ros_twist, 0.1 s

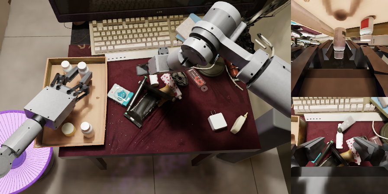R 576 -17 80, 41 11 -91, 13 -99 -7, 68. L 570 219 77, 84 -41 -36, 43 90 -3, 33. Camera 193 61 756, 40 -5 -92, -5 -100 4

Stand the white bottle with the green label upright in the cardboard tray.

right_twist: {linear: {x: 0.037, y: -0.005, z: -0.040}, angular: {x: -0.02, y: 0.00, z: -0.07}}
right_gripper: {position: 0.063}
left_twist: {linear: {x: 0.010, y: -0.010, z: -0.020}, angular: {x: 0.00, y: 0.00, z: 0.00}}
left_gripper: {position: 0.028}
